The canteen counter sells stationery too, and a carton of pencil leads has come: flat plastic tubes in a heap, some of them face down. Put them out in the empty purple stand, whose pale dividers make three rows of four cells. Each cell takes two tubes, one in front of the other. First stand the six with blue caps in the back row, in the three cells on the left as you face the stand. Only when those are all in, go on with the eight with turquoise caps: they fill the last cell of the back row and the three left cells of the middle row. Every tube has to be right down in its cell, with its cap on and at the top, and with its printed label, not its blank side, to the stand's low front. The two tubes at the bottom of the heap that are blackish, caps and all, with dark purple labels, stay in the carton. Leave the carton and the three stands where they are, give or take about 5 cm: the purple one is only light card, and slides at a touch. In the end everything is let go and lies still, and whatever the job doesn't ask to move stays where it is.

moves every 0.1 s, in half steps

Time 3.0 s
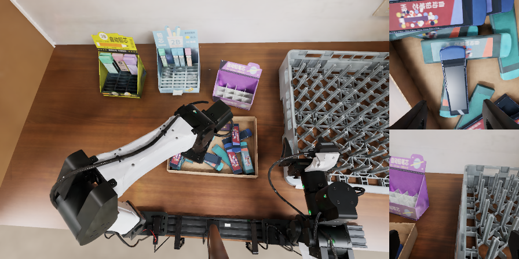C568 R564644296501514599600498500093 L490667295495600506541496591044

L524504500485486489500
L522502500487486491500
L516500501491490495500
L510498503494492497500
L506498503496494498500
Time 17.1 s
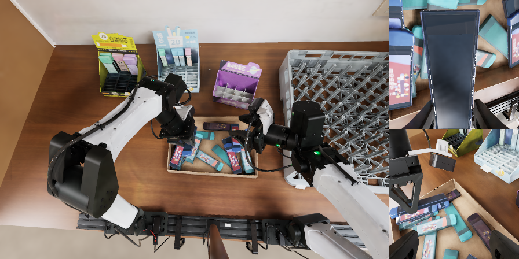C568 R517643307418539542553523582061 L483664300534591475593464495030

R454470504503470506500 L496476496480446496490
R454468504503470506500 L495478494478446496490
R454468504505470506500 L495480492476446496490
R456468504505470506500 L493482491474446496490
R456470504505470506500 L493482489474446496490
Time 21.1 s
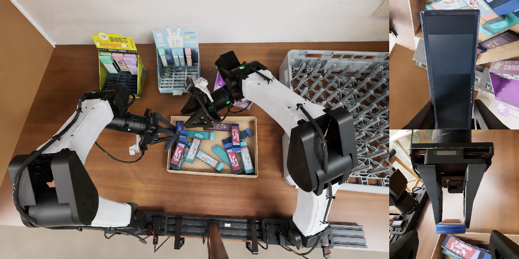C568 R481640312411531466481541589061 L473651304584554495480539590030

hold
R502496500
R502494500
R500494500
R500494500
R500494500
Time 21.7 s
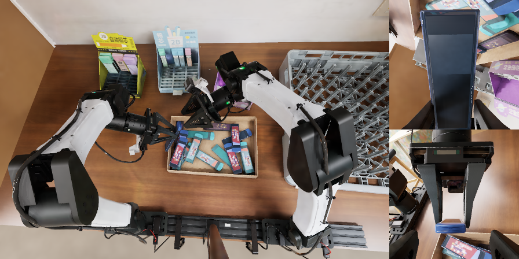C568 R481640312411531466481541589061 L473651304584554495480539590030

R502496500
hold
hold
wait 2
R493506495
R487512487
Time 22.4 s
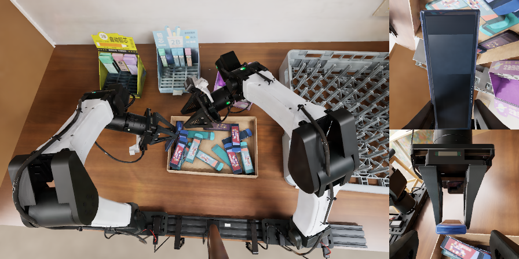C568 R480640312411530467480539590061 L473651304584554495480539590030

R482516482
R482518482
R485518487495502494500
R487518491495502494500
R489518493497504494500
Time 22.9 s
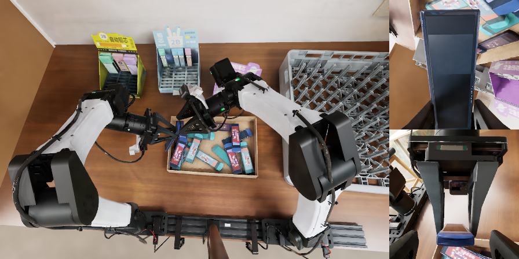C568 R477643308411530466479539590061 L473651304584554495480539590030

R491516493
R491516493497502494500
R494512497
R496508500
R498506504500502500500
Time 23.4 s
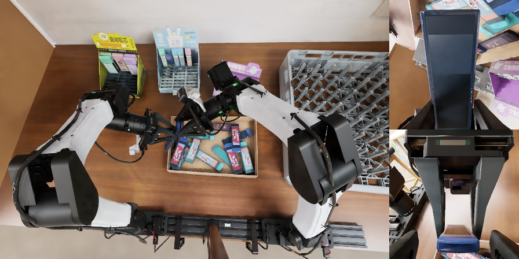C568 R475644307411531467480540590061 L473651304584554495480539590030

R498506504
R500506502
R500504502
hold
hold
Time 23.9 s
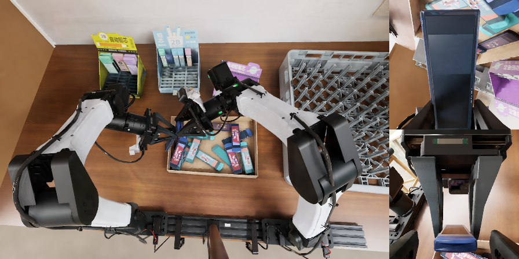C568 R475645307411530467480540590061 L473651304584554495480539590030

hold
R500502502500500500460
R500502502500500500460
R500502502500500500482
R500502502500500500492
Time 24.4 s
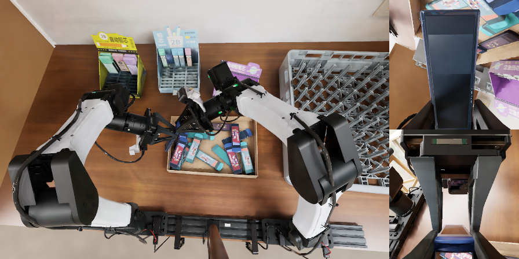C568 R475645307411530467481540590030 L473651304584554495480539590030

R500502502500500500492
R500502502500500498492
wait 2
L500500500500500500525
L500500500500500500525
R498500504 L500500500500500500515
R498498504
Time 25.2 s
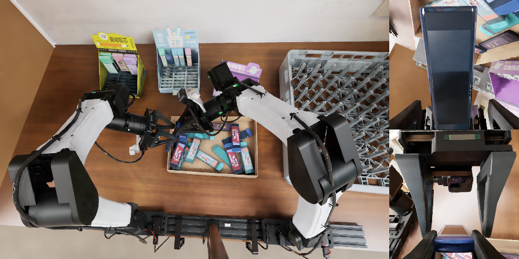C568 R475646307411532467481541589030 L473651304584554495480539590054

R498496504
R498498502
R509496509 L488494503502500502500
R521494514500500502490 L477488508504502502500
R530484523504504504490 L472490505509508505491
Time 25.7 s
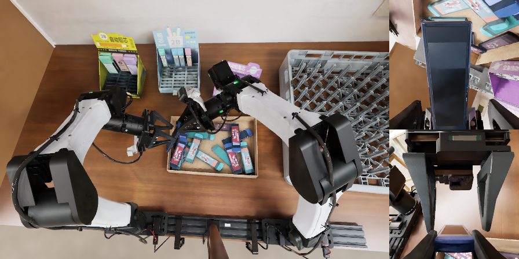C568 R477644307411532467481541589030 L471650303584554495479540589052

R539480531506508503490 L472498507517516509491
R537484529500522496490 L482508504523528512495
R530486525499534490490 L488512503528538516500
R530490515488544481490 L492514503530542517500
R533494509478550476490 L494514501530544517500
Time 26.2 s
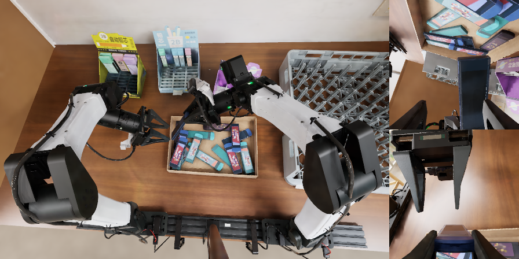C568 R482641314408536483496534594030 L468650303579561491492525596045

R532500515476554476490 L498516496530546517500
R532506517476556476490 L498518496530546517500
R532504523478556478490 L498518496530544517500
R532502525482556480490 L498520496528544518500
R533500527484556479490 L498520496528544518500
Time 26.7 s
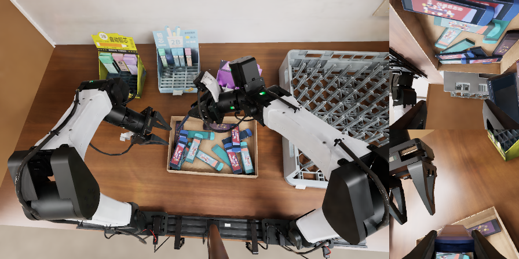C568 R486639319412547509530540587030 L468653301570570483516507598045

R533500527486558479490 L498518498530546517500
R530502525488558479490 L498518500532546519500
R530502523488558479490 L498518502534548519500
R534504525490558479490 L498516502536546519500
R537502527490558479490 L498514502536546519500
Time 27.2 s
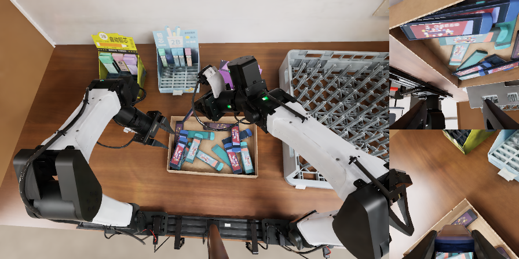C568 R491639324426560531560538570030 L468656300558579479542493591045

R537496529494558480490 L498514500536546519500
R535484533498560482490 L498516496534546519500
R534468537503560484490 L495520492532546521500
R536460541505560484490 L495520488532546521500
R536460541505560486490 L493520491532546521500
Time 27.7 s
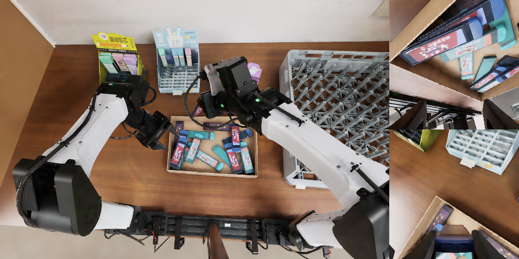C568 R495639328448571547583530547030 L469659299545588484565480573045

R536466541505560484490 L493520491530546521500
R538476541503562484490 L493520493530546521500
R536486543500562482490 L493522493530546521500
R536498543498562480490 L493520493530546521500
R536498543500562480490 L493520493530546523500
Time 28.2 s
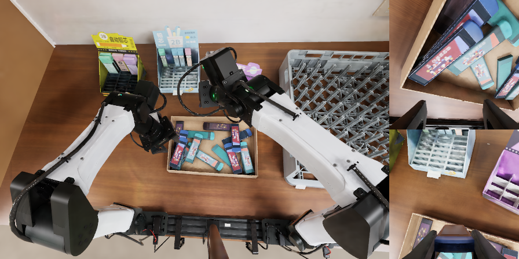C568 R500635333475578558597518517030 L469662298532594492584475548045

R536494541502562482490 L493518495532544523500
R536488541504562482490 L491518495532544523500
R536490541506560481490 L491518495530544523500
R534492541508560481490 L492518497530544523500
R532498541509554483490 L492518497530544523500
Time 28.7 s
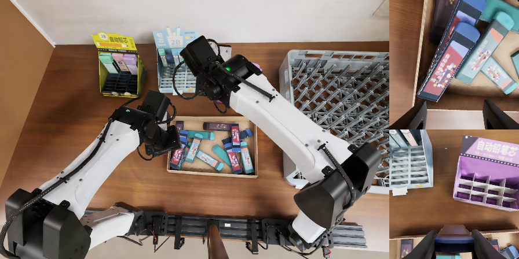C568 R505633338503581559599505489030 L470665297524597503595476521045

R530500543509548485490 L492518497530544523500
R526504542509534491490 L492516497528540522500
R522508540510524495490 L492512499522534520500
R523510534508516495490 L492510501518528518500
R523512532508512495490 L494508503515522515500
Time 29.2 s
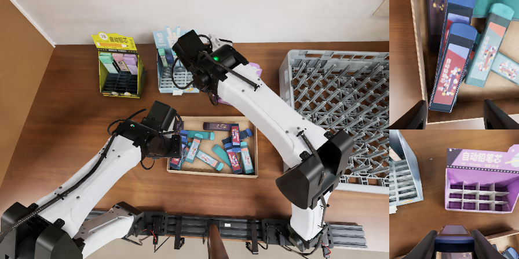C568 R507634343515580558596501473030 L470667296517597515598483494045

R521512528506510495490 L494506503513518513500
R518512520505510493490 L494508501517524514500
R515512515503508494490 L498512500524532518500
R515510515503508494490 L498516496528540522500
R515510513503508494490 L496516496530542523500
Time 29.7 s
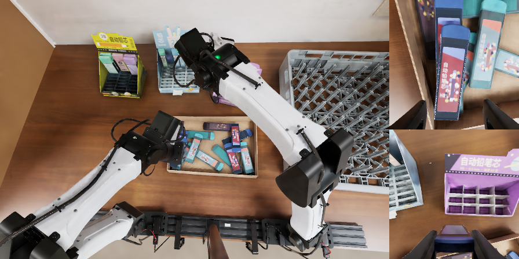C568 R507634345516579559596502472030 L471669295515595525597491476045

R513510513503508494490 L492510501522530520500
R513508511504506496490 L490504503513518515500
R509506507502504496490 L493502507507508511500
R508502503 L494502505505506508500
R504504500 L496502504505504508500
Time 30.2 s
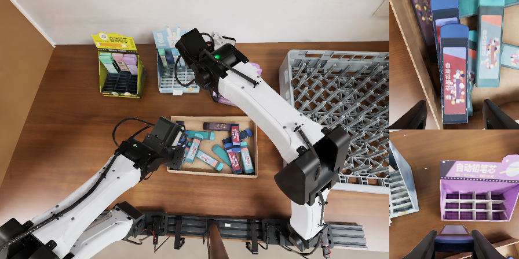C568 R509635347519577560595500470030 L470670295513594530594497467045

R502504498 L498502504505504506500
L498502502503502506500
hold
hold
hold
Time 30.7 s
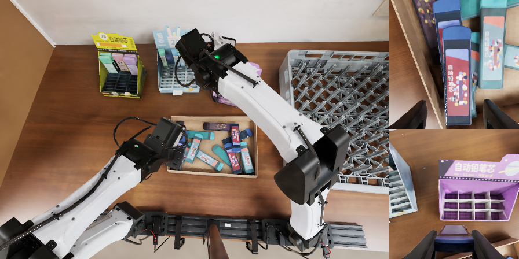C568 R509635347520578560595499470030 L470670295511594532594500465045

hold
hold
R501510512 L505510508500498498492
R502518524 L510518517502498496492
R506536542500500502490 L516530527504496496500
R505546556 L517540529504496498500
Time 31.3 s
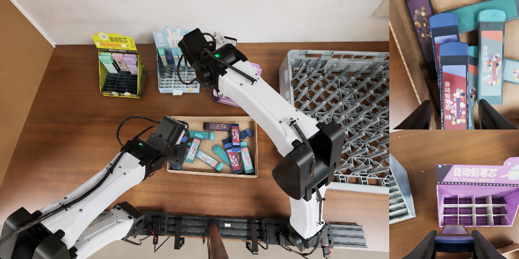C568 R511639351521577560594500467030 L472673300513593535594500465038

R505548554500498502490 L508530517
R504546546 L500518502
R499534536 L498504498
R495520529502494502490
R494512525504494504490
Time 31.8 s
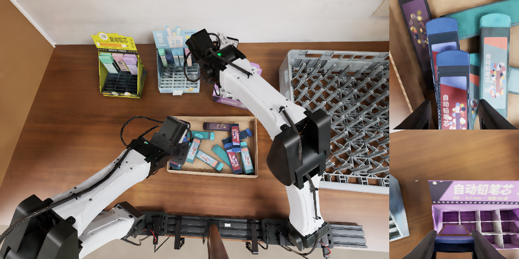C568 R513647360522577560594500466030 L473675301513593535594500465038

R494510521502494502490
R497518516498494500490
R497522516498494500490
R493518517500494502490
R493512515500494502490
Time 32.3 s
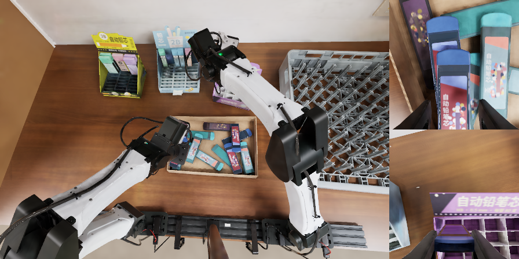C568 R514650363521576561594501466030 L473676301512593535594500467038

R495514512498494502490
R495516512498494502490
R493510511500494502490
R492504505500494502490
R492504503498494500490
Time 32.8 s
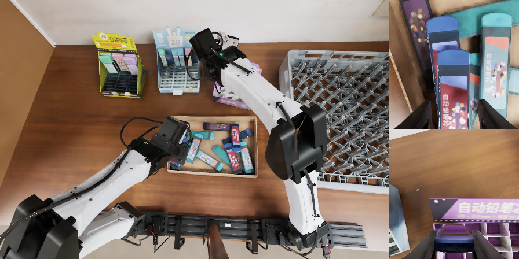C568 R514651364521576562594502466030 L473676301512593535594500467038

R492504501498494500490
R492504501498494500490
R492502501
R494502501
R496502502
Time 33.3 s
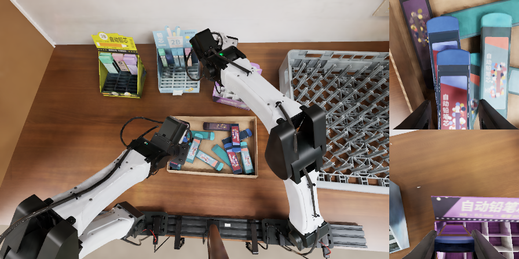C568 R513652364520577561595501468030 L473676301512593535594500467038

hold
hold
hold
R498496500
hold
R498496500
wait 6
R502498502500498498490 L500506502498502498500
L500512502496504498500
R500500500500496496490 L500514500494504501500
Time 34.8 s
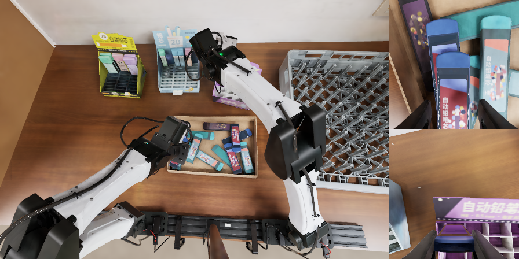C568 R513652365519577561595501469030 L473676301513593535594500467038

R500506500 L498516498492504501500
R500512500498496496490 L500516498494502501500
R502516500 L500514500
R502522498496498496490 L500514500494502501500
R502528498493498495490 L498516498494500503500
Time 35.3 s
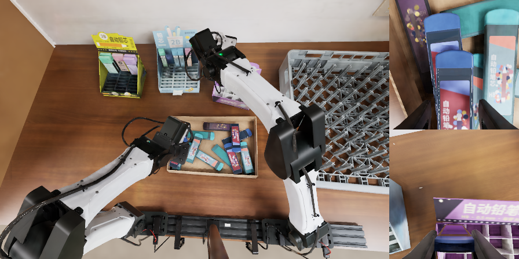C568 R513652365519576562595501470030 L473679301511594533594500466038

R502528496493500495490 L498514500
R502528496493500495490 L500508500
R504522496494500497490 L500504500
R506516497
R502514502
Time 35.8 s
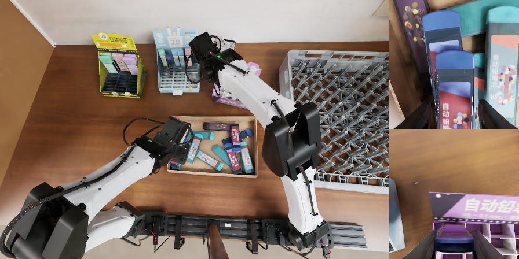C568 R513656365520578559595498470030 L473680301511594532594500466038

R500516504
R500514504
R502512500
R502506500
R502504500
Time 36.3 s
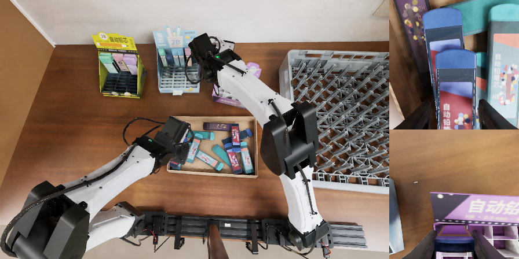C568 R512658366520578559595498470030 L473680301511594531594500467038

hold
hold
R502504500
hold
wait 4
R500500500500498500515 L500498500500500500485
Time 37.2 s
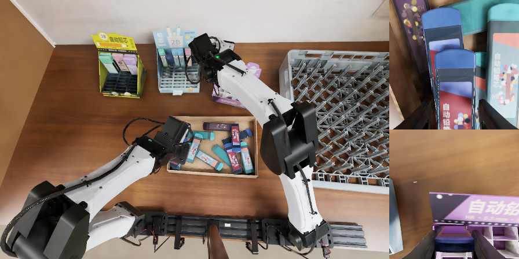C568 R513658366521578559595497470032 L473680301511594531594500466034

R500500500502498500515 L500498500500500500485
R500500498500498500510 L500498500500500500493
R502502496 L500498502500500500493
R501502494 L500498502500500500493
R503504494
R504504496
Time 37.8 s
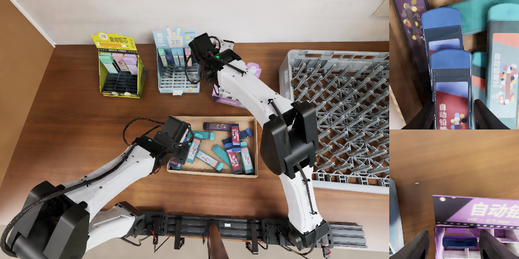C568 R512658366520578559596498471044 L473680301511594531594500466030

R504502496
R497482488 L502484504502500500490
R492466481502500502500 L505470508504500500490
R489448469506502501500 L511454511
R488432459510506503500 L515442513508498495490
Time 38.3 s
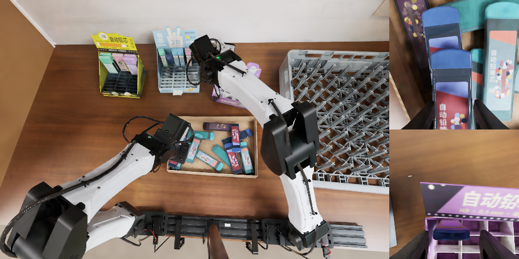C568 R514659363522580556595495471044 L473677300510595528594500466030

R483422445507504507517 L522432516512498495490
R478422438505502514517 L526430518514498497490
R491434443494504523508 L529444513522504498490
R499450446485504532500 L527458510530508501490
R499460448477504538500 L529462511536508503490
